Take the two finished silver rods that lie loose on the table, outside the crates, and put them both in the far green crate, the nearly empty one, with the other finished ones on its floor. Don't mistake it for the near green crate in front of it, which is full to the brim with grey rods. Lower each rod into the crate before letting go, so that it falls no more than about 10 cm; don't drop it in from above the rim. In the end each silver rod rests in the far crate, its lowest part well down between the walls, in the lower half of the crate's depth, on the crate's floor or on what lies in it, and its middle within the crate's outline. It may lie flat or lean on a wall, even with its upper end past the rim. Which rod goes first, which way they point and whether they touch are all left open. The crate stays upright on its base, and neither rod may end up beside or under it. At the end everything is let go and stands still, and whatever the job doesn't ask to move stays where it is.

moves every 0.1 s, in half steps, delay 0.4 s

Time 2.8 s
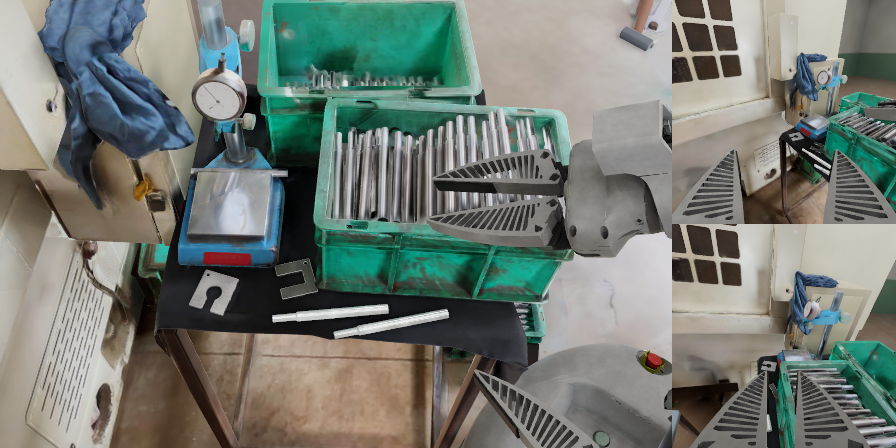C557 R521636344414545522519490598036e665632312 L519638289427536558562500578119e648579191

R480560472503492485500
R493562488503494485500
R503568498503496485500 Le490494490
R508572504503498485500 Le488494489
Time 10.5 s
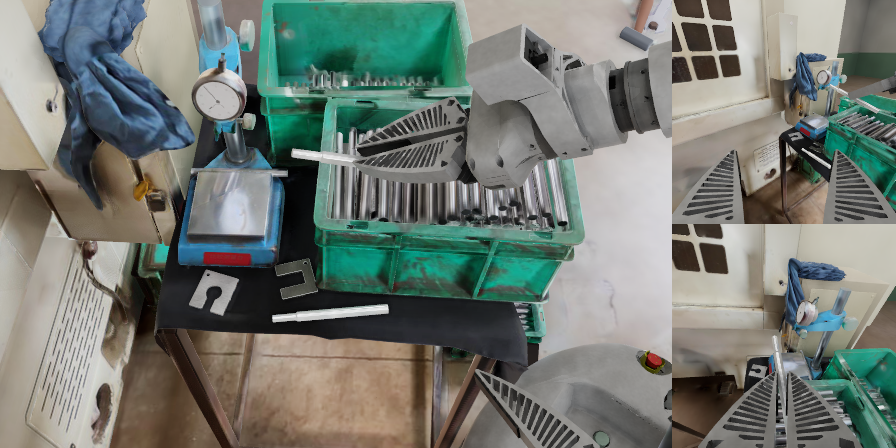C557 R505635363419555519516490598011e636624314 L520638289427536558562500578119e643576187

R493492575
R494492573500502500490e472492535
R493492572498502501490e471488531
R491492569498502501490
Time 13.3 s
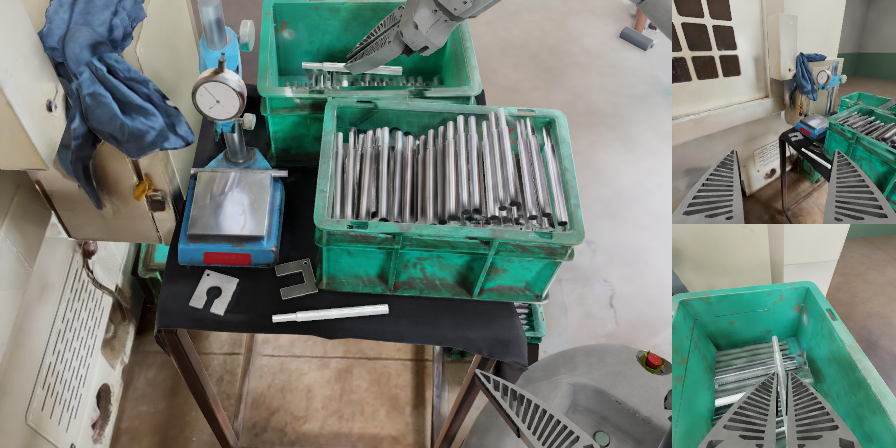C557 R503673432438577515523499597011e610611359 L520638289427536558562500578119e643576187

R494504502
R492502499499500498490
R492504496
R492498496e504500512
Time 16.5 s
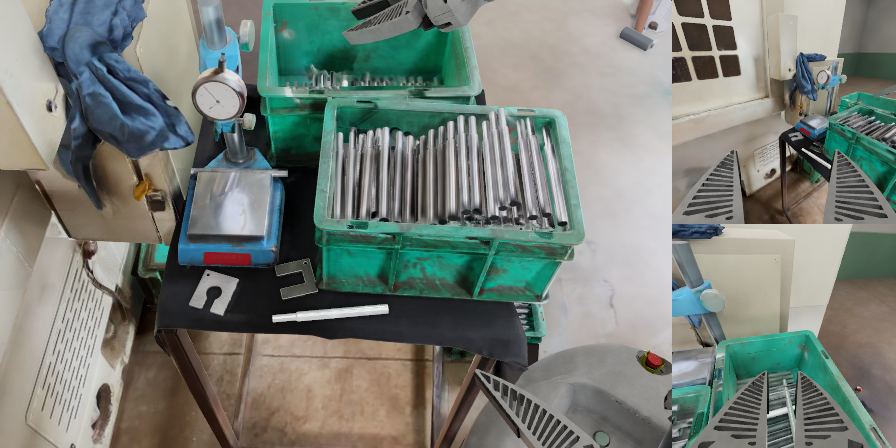C557 R503645423422559523525495597036e620622347 L519638289427536558562500578119e643576187

R493492429
R491496428501498502500
R491498428e515504468
R491502428502498499500e515504470
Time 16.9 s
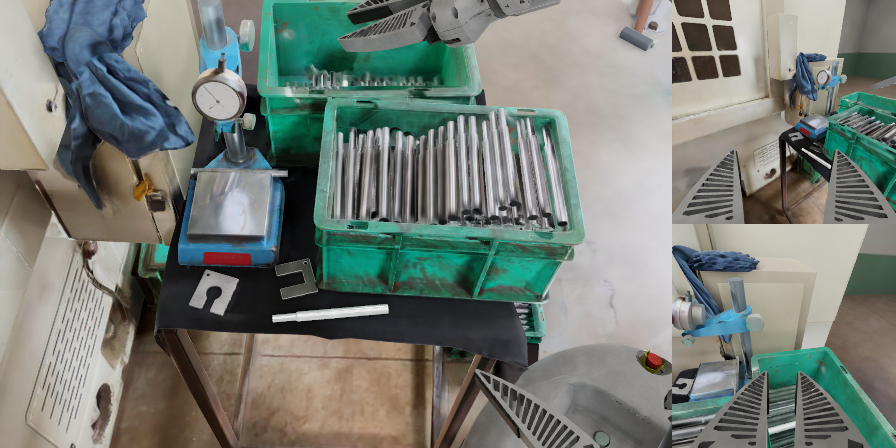C557 R501638409419554524524493597036e624624338 L519638289427536558562500578119e643576187

R491504428502496499500
R491502431
R490502429502498499500
R490502426
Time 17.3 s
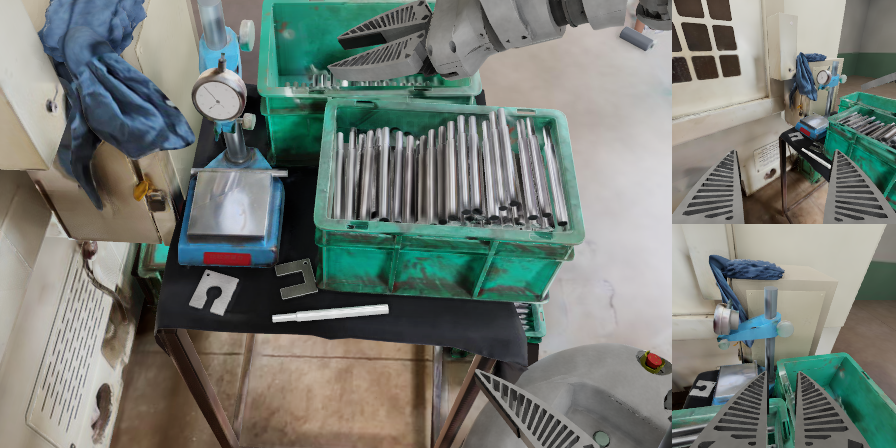C557 R499637394418553523522492597036e626624329 L519638289427536558562500578119e643576187

R490504426500498497500
R490506426500496497500e511494469
R490506429
R490506426500496500500
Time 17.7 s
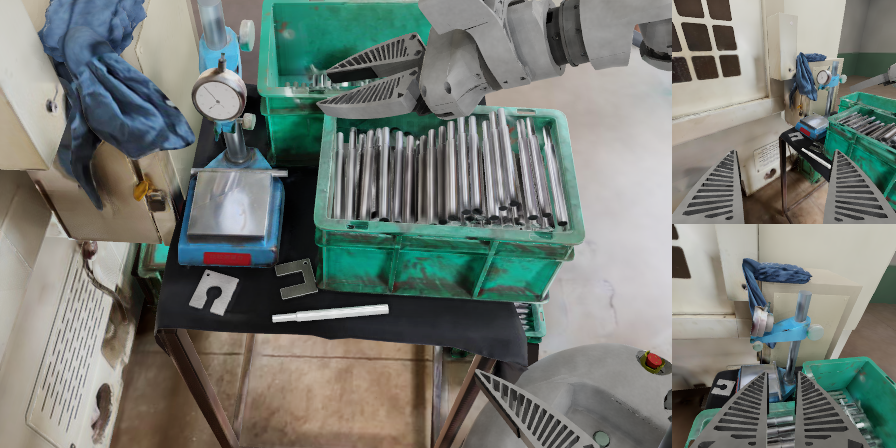C557 R496636380418552522520490598036e628624322 L519638289427536558562500578119e643576187

R489506422
R488504423502496499500
R492514425502496496500
R494520428501498494500
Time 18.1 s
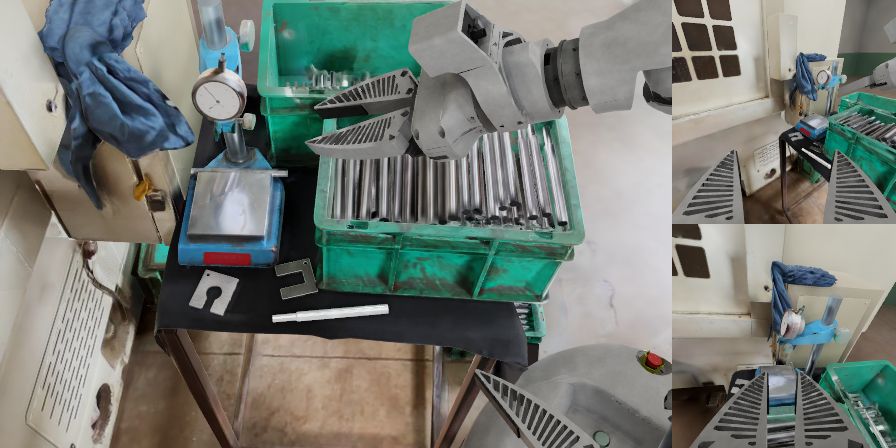C557 R493636366417553521517489598036e630622316 L519638289427536558562500578119e643576187

R495522430501498494500
R498534440502498493500
R502546448504498492500
R506552449503498490500
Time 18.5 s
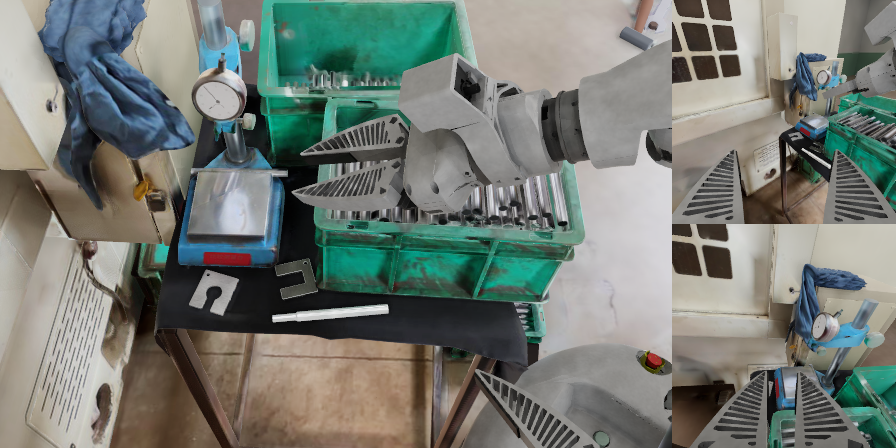C557 R491638351418554519515488598036e632621312 L519638289427536558562500578119e643576187

R511560463503498490500
R515568478503498488500
R518572481503498488500
R519568492503500488500
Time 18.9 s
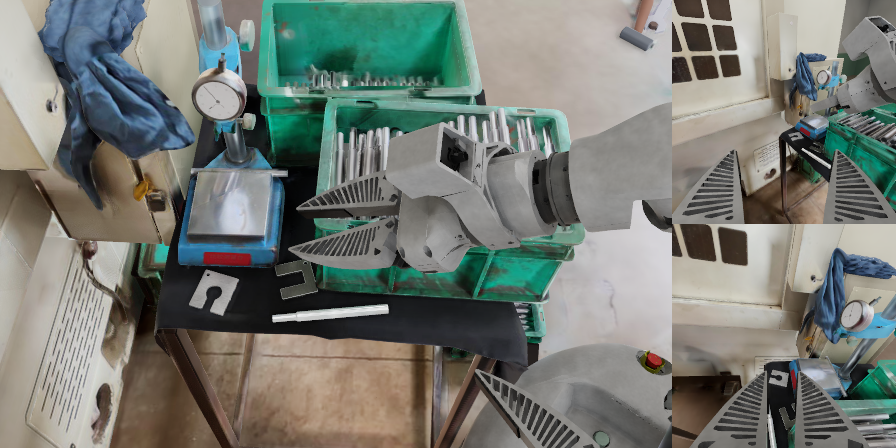C557 R491647340420558519513486598036e633621311 L519638289427536558562500578119e643576187

R521570501503500488500
R522568508501502489500
R516544508501502494500
R512536506501500494500e502512516
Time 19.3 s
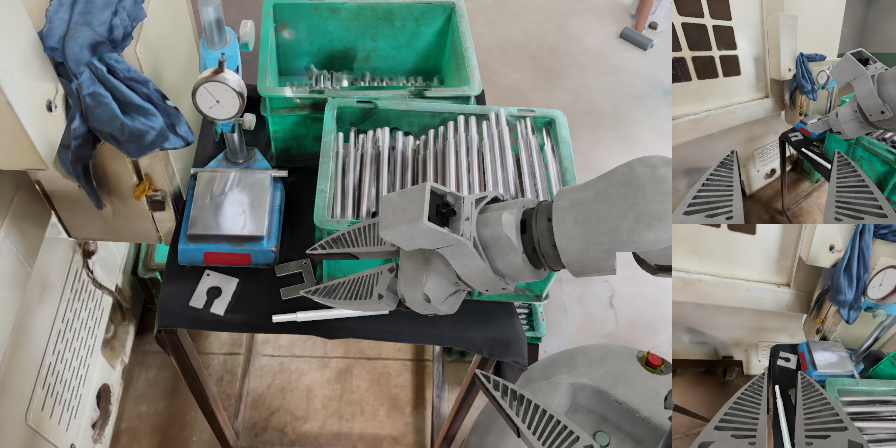C557 R494660337425564519511483598036e634622310 L519638289427536558562500578119e643576187

R512538508502500493500e501512520
R512534516505502493500
R510528510
R507522505500500497500
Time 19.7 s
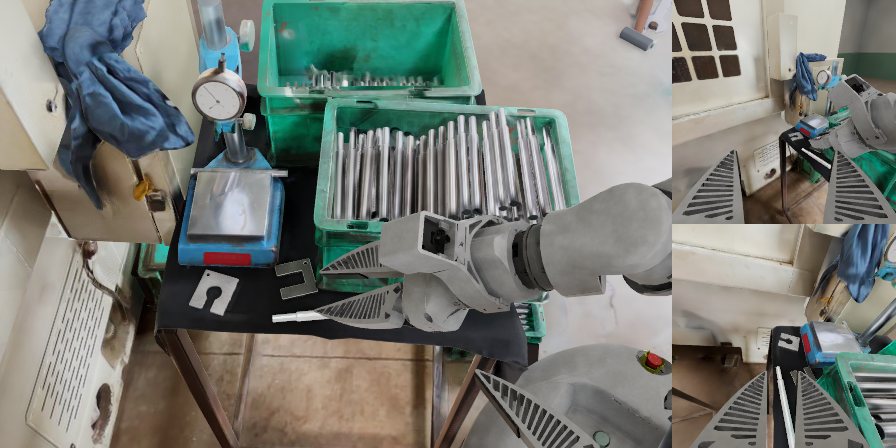C557 R497670337429568519510483598036e635623311 L519638289427536558562500578119e643576187

R508522504499500496500
R506516501
R504512502
R504510502500502497500e498506514
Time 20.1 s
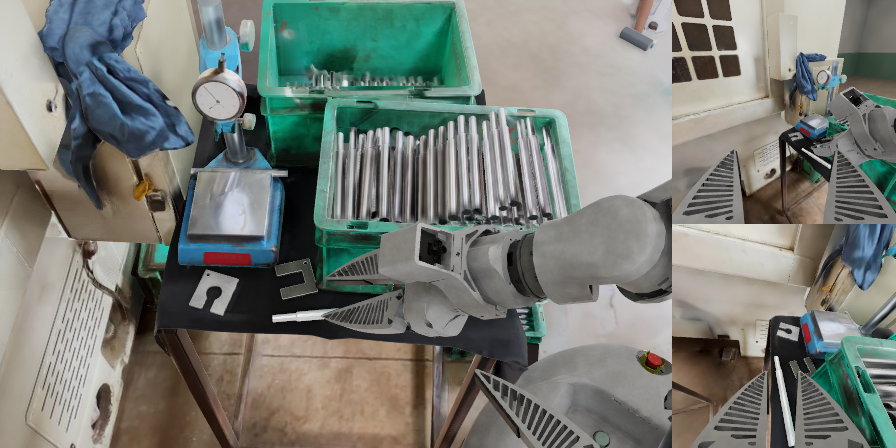C557 R499676340432570521510480597036e636624313 L519638289427536558562500578119e643576187

R506512501e497506515
R505508509
R504510502
R500504497
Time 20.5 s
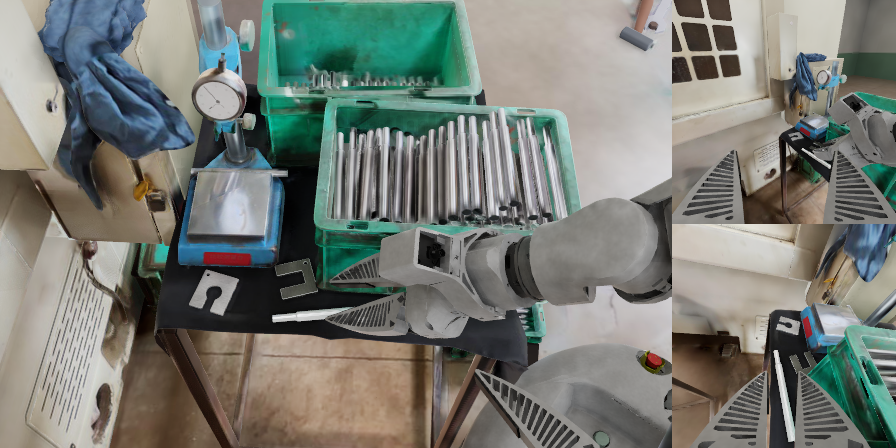C557 R499679339433571521510481598036e636624314 L519638289427536558562500578119e643576187

R499502496
R502500496
R500498497
R499498496
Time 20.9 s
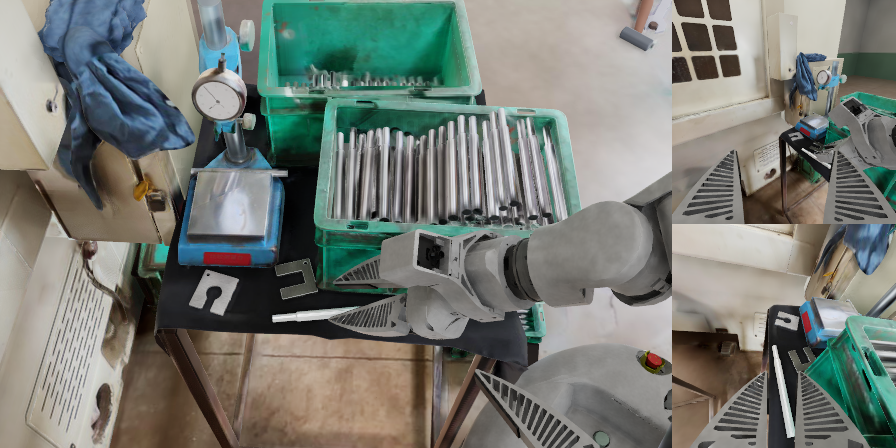C557 R500681341434571522511480597036e636625315 L519638289427536558562500578119e643576187

R501500494
R501500494
R501500494
R501500494
R501500494
R499498496
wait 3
R491522505500500497492
R482544512501500494492
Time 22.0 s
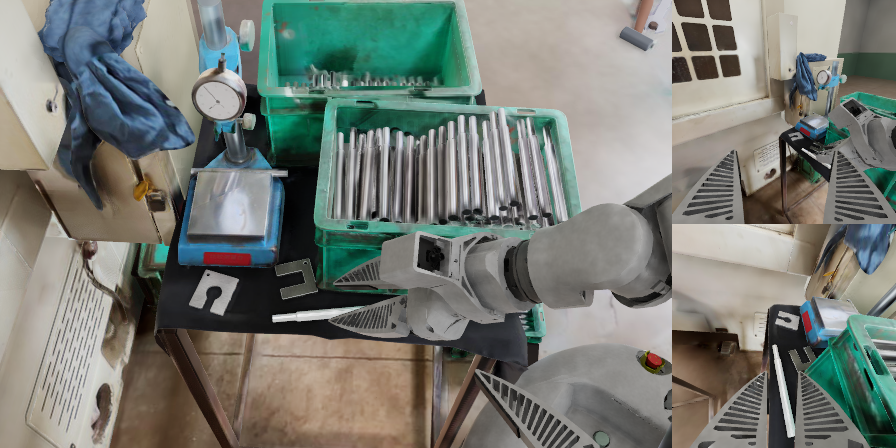C557 R500681341433571522510480597036e635625315 L519638289427536558562500578119e643576187

R481540518
R484528512500502497500
R493520511e485500520
R496510508e493506523
R497506515
R496504508
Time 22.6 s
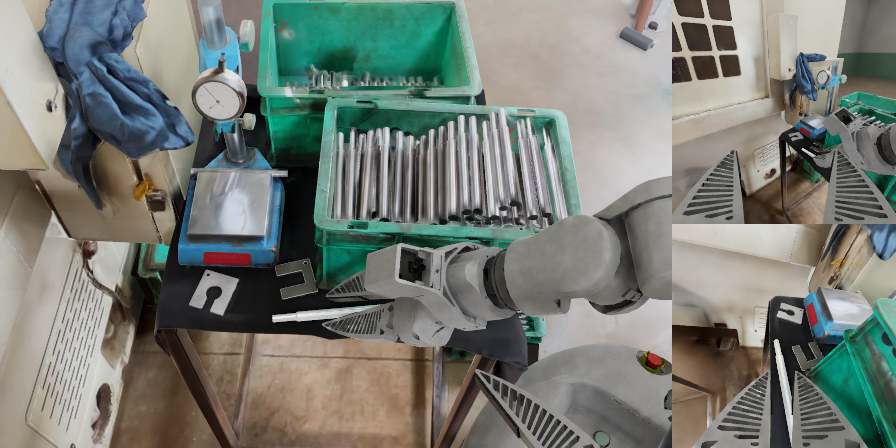C557 R498689342436574522510480597027e633624317 L519638289427536558562500578119e643576187

R499502506
R500500500500500500500
R500500500
hold
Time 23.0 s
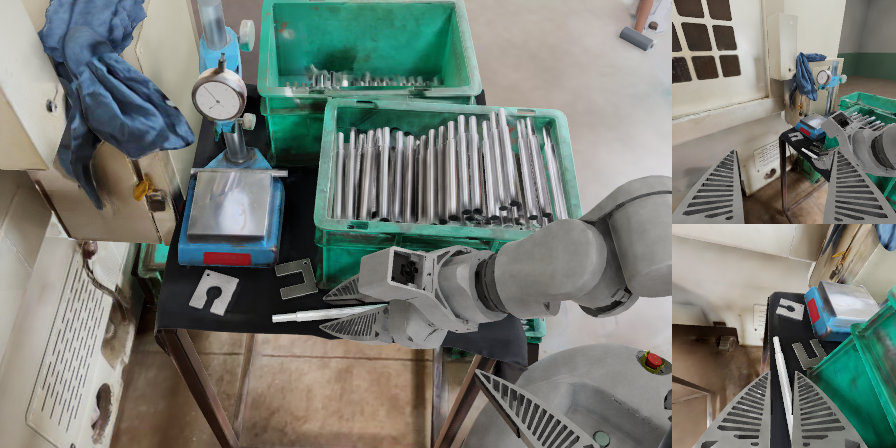C557 R497690342436574522510480598027e632625319 L519638289427536558562500578119e643576187

hold
hold
R501504504502500499500
R501504507
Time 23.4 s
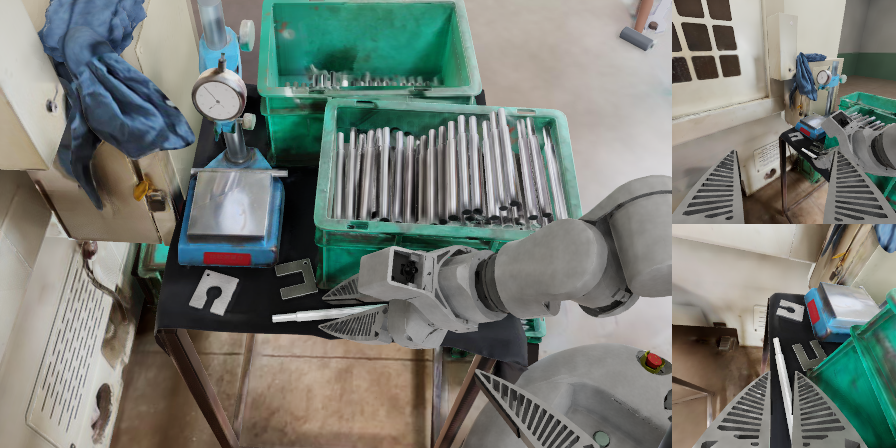C557 R497690342436574522510480598027e632625319 L519638289427536558562500578119e643576187

R501504507502500499494
R499502508502500499494
R500500510e495504517
R500500513e495504517
R501498514
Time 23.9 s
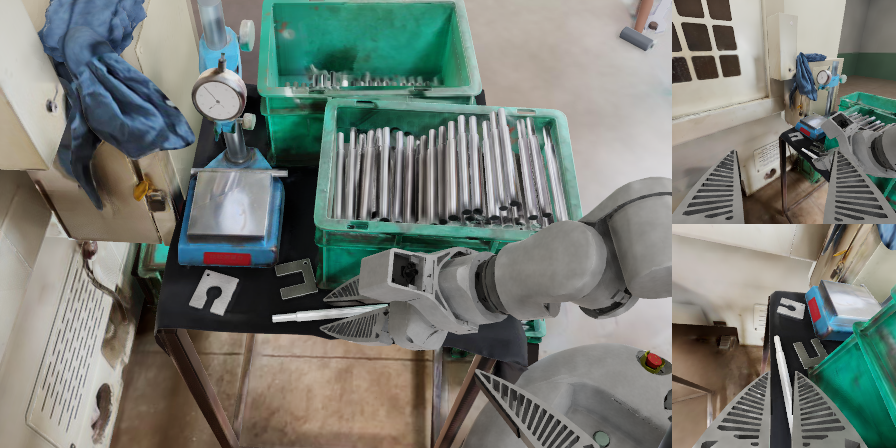C557 R497691341436574521510481598024e632625319 L519638289427536558562500578119e643576187

R501498514
R500498513
R500498513
R501498514
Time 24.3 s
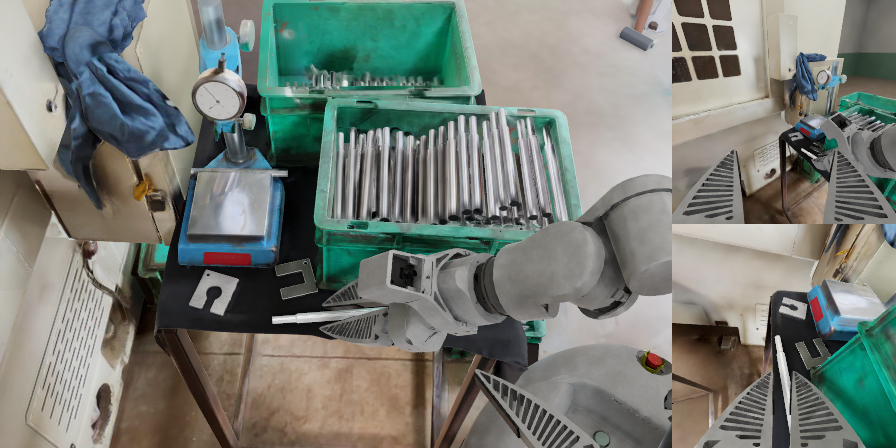C557 R497692341436574521509481598021e632625321 L519638289427536558562500578119e643576187

R501498514
R500498513
R500498513
R501498514
R501498514
R501498514
R501498514503502500495
R501496514503502500495
R501496517504502499492
R502496519504502499495
R501496520504502499485e498504517
R502496522504502499487e498504517
R501496524506502501490
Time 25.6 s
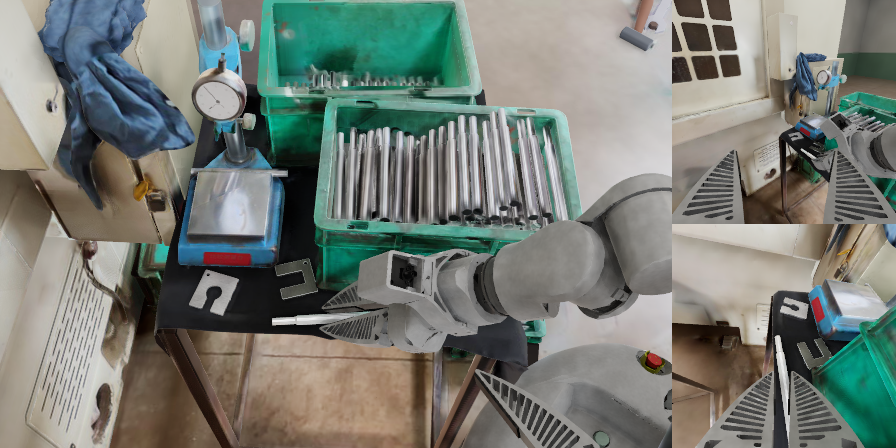C557 R497692340436574520509481598016e631625321 L519638289427536558562500578119e643576187

R501496524506504501490
R501496524506504501490
R501492524
R501490524
